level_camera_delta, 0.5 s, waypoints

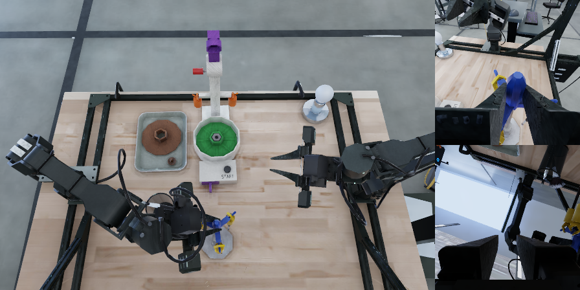R 135 707 274, -95 27 19, -9 34 -94, 23. L -10 723 132, 88 46 12, 13 1 -99, 18. Camera 1020, -1 91 42, 100 1 0

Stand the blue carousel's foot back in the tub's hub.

R500500500500500500501 L500452500500500499482
